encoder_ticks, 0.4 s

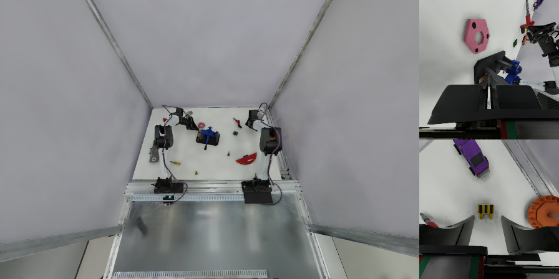R joints 0 120 80 -13 26 29, 496 -362 41, 55 -43 -72, -62 -79 0, 67. L joints -6 140 111 -43 51 -18, 471 118 55, 12 -80 -59, 1 -60 80, 0. Camera -146 2 970, 49 1 -87, -1 -100 -2
2048,3411,2957,1902,2342,2380,67,1985,3646,3312,1563,2628,1841,0

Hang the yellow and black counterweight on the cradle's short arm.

2039,3450,2996,1913,2338,2374,67,1985,3646,3312,1563,2628,1841,0
